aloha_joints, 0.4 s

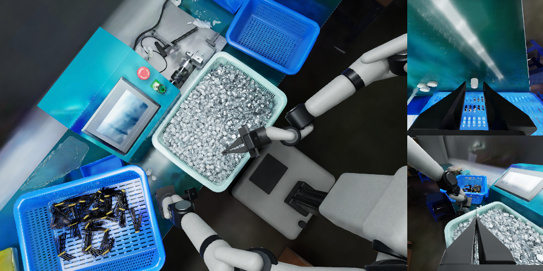R joints -51 37 -85 -110 49 -8 13, 395 120 236, 49 84 -24, 86 -50 0, 2. L joints -64 32 -109 -47 -18 -4 -28, 468 391 18, 23 30 -93, -79 62 1, 34. Camera 427 189 1003, 7 -9 -99, -80 -60 0
[-1.116, 0.567, -1.901, -0.826, -0.317, -0.063, -0.486, 0.38, -0.884, 0.639, -1.477, -1.924, 0.851, -0.138, 0.229, 0.03]

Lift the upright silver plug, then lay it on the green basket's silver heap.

[-1.107, 0.559, -1.896, -0.814, -0.319, -0.063, -0.485, 0.00, -0.884, 0.639, -1.477, -1.924, 0.851, -0.138, 0.229, 0.00]
